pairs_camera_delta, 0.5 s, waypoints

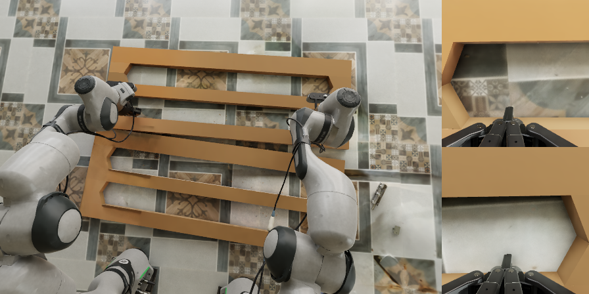R 400 -86 980, 8 16 98, 99 11 -10, 0. L -410 -153 1035, 6 12 99, 99 11 -7, 0. Camera 1003, -6 -12 -99

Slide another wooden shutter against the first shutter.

R: position x=-12 y=+21 z=-5 rotation rx=+1.5 ry=-1.1 rz=-0.6 grip=+1 | L: position x=-9 y=+21 z=-2 rotation rx=+0.6 ry=+0.2 rz=-0.2 grip=+1
